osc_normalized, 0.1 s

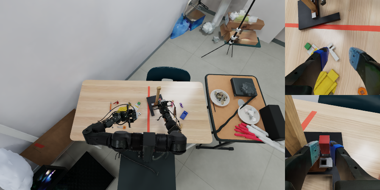R 445 -102 66, 92 25 -28, 27 -96 3, 14. L 252 95 173, 35 -63 -70, -93 -16 -32, 30. Camera -160 24 1328, 46 2 -89, 4 -100 0

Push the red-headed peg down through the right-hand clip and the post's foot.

[0.008, -0.001, 0.012, 0.000, 0.000, 0.000, 1.00, 0.000, 0.000, 0.000, 0.000, 0.000, 0.000, 0.34]
